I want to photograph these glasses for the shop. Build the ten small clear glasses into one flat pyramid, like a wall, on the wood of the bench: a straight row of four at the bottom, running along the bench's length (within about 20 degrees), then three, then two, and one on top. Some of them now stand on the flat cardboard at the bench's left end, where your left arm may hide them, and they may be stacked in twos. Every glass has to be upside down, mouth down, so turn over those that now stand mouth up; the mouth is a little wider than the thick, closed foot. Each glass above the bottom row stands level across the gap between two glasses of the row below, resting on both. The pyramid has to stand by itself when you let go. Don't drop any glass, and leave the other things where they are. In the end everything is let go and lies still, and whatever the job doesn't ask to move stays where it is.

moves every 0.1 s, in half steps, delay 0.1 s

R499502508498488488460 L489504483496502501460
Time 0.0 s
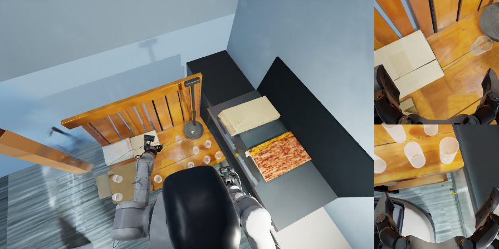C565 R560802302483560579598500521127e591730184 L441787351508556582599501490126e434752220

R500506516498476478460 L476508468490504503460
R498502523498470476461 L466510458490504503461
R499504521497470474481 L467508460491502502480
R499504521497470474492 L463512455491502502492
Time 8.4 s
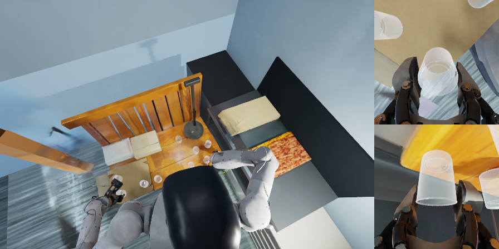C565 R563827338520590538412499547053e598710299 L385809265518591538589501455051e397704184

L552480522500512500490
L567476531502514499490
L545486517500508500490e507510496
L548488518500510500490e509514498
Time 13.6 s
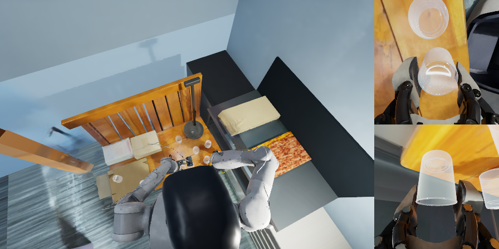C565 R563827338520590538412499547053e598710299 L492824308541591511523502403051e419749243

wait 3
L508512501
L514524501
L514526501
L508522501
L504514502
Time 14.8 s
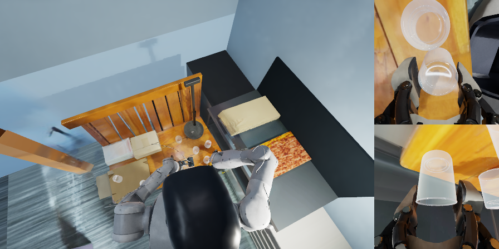C565 R563827338520590538412499547053e597709300 L495830309541590512524502403061e421749244

L499500498500500500505e494496508
R500480500 L494482499
R500460500 L494462499
R490438500495504512490 L493444501501500486500
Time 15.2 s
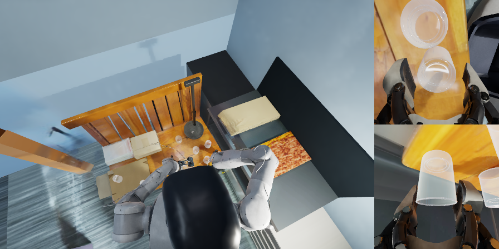C565 R563825338520590538412500547053e598707300 L494827308541590511524501403074e419748244

R479424496487508526490 L490438500501498473500
R467418498484512531490 L481440502503496469500
R459422495484512531490e538442480 L483440501503494469500
R452426492485510533490e530450480 L480440501503494472500
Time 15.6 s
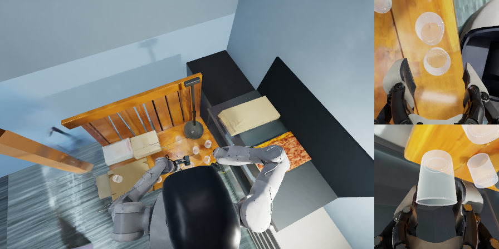C565 R558812335506596527416490553053e606697296 L493815308557581513525498403074e411745240

R451430491487510531490 L482440500503496469500e446470482
R449434488486512530490 L482440500503496469500e446466488
R443436487484512531490 L479444499503496472500
R443438487484510531490 L482442500503496469500
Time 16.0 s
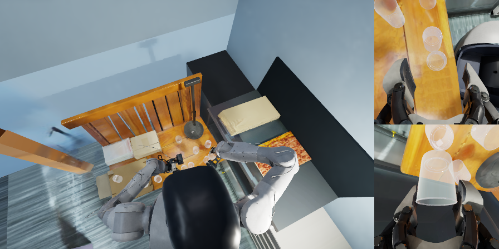C565 R548799331485598515424479562053e612689292 L490802308574565516527493404074e401740236

R443438487484510531490 L480442501503496469500
R442440486484512531490 L480442501502496470500e464468491
R440442484485512533490 L482440500502496470500e462466495
R439444483485510533490 L482444497503498472500
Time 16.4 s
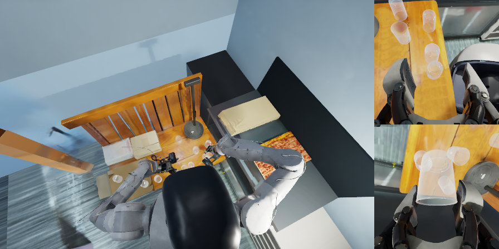C565 R535787327464593504435472571053e615688289 L487789308587546520528489405074e395735233

R439444483484510531490e506494492 L485444494502498470500
R438444484484512531490e503496495 L482442500502496470500
R439446483486510530490 L481442502502494470500e477474498
R439448480484510531490 L483442501503494469500e477474503
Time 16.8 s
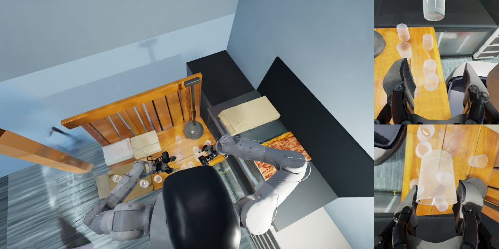C565 R522776323443582497449468580053e617687287 L484777308594524522527484405074e391731231

R437450479481510531490 L483448496503498472500
R437452479483510530490 L486446496502498470500
R435452478484510531490 L486444499502496470500
R436452475483510532490e503528497 L487444500502496470500e489486506
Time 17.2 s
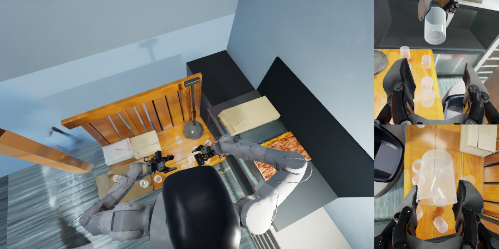C565 R509766318426567493463468587053e617689287 L481764308597502525525480405074e388727231

R436454475481510531490e500532500 L490442500503496469500e489486512
R434454476481512531490 L497446500502498470500
R433454475484510531490 L501446502502498470500
R460474483491504518490 L501466502502498483500
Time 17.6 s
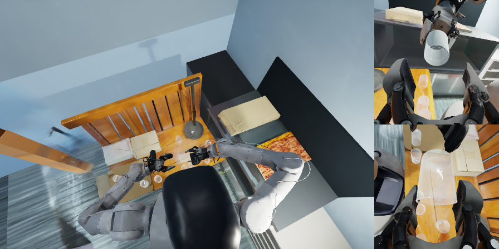C565 R496756314412547492477473594053e617694287 L479752308594480528523476406074e387726231

R488494492497500505490 L500492500e497496505
Le495494507
hold
hold
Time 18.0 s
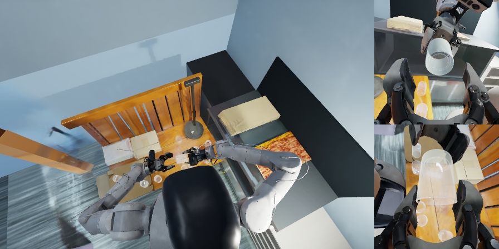C565 R492754312410542491479475595053e616696288 L479749308593475528522475406074e387727232

hold
L520502502
L539504504
L549500506
L548498508e513516525
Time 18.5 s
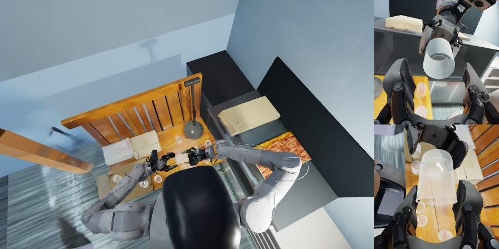C565 R492754312410542492479475595053e616696288 L484750309593476529523475406074e389729233

L536498506e507506525
L527500501
L514500501499502498460
L506500501499500498460
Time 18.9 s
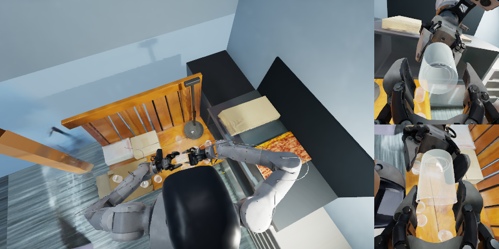C565 R492754312410542492479475595053e616696288 L490750310593475528522475406069e391730236

L503502500500500500460
L503502500500500500460e493492514
R500500500500500500523 L502500499500500500460e491490515
R500500500500500500523 L502500499500500500460
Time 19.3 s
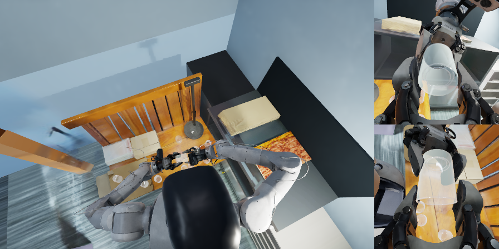C565 R492754312410542492480475595054e616696288 L491750310592475528522475406051e390730237

R518500503500500500520 L482500494
R539500507500500500505 L461500490
R550520513501500489500 L453522487494498518490
R550536516502500477500 L452538485488496533490
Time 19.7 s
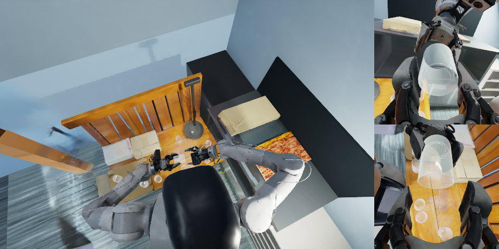C565 R497755313410543491479475594075e618695286 L486751309593477529523474406051e387726237

R547546516501500473500 L462548482488496536490
R547548516501500473500 L475556482488496536490
R545552514501500473500 L480560482487496534490
R543556514503500475500e498508501 L486562483485496535490
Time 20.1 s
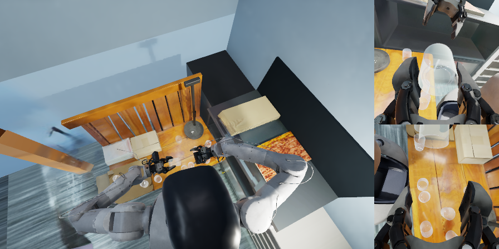C565 R507764316419559492475478594075e619694285 L479762306594504534534473410051e380716234

R540558514503500475500e495512504 L490566485485494535490
R537558514501500473500 L493564485487496534490
R537558514501498473500 L496564485487496534490
R537560511501498473500 L497564487487496534490
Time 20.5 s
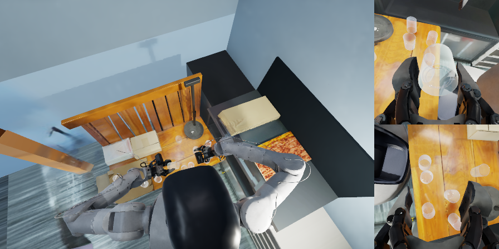C565 R515775319432573493470481594075e618694286 L476776304588533536544475414051e378712233

R539562512501500473500 L500562490487496534490
R537564511501500473500 L502562493487494534490
R536564509501500473500 L506560495487494534490
R536562509501498473500e478518518 L508562494487496534490
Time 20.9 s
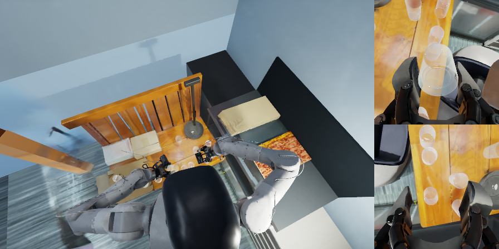C565 R523787322447585494467486593075e614695290 L475791302573559535555479419051e380715234

R534564511501498473500e477522519 L509562495488496533490
R532564510503500475500 L510562497488496533490
R532562510503500475500 L510564500487496534490
R535564508500500474500 L511562501487496534490
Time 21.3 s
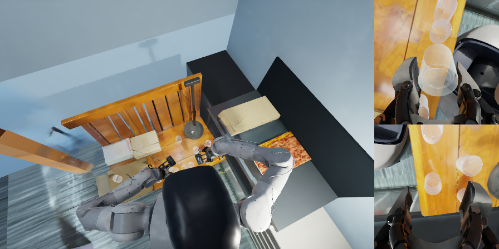C565 R530800325464593496465490593075e609698294 L475805301554579530562487423051e385723237

R519540505499500483500 L510536502494498518490
R518536503500498484500 L510532502494498515490
R519538505502498483500 L503542503492496522490
R521540504500500484500 L511538501491498520490
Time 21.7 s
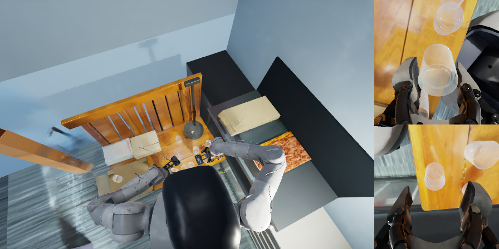C565 R534808326477597496463495593075e604700298 L476814302538589526566493425051e392731242

R511524501500500490500 L507522502496500511490
R510520502501500492500 L505518503498498510490
R508520501501500492500 L503522503496498511490
R510520500500500490500 L508520501496500511490
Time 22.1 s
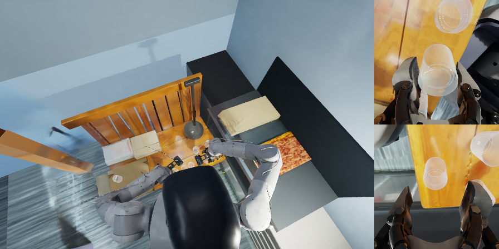C565 R536813327484599497463497593075e600702300 L477820302529593523568497426051e398736245

R507518499499500493500 L503516503498498510490
R506514501501500494500e494514499 L504512502498498507490
R507512499e497514500 L501510502498500507490
R504510499499500496500 L504510502498500507490
